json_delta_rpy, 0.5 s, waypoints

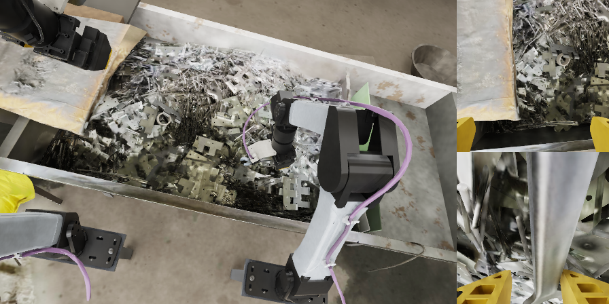R 350 -217 52, -5 -23 -97, 90 41 -14, 33. L 298 266 390, 47 -5 -88, -10 -99 0, 83. Camera 0 5 752, 43 -8 -90, 17 -97 17

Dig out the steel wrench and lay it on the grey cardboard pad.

{"right": {"position": {"x": -11.5, "y": -39.6, "z": 110.9}, "rotation": {"roll": -0.1, "pitch": -2.3, "yaw": -10.5}, "grip": 0.36}, "left": {"position": {"x": 74.7, "y": -108.8, "z": -76.5}, "rotation": {"roll": 0.3, "pitch": 0.8, "yaw": -18.9}, "grip": 0.65}}
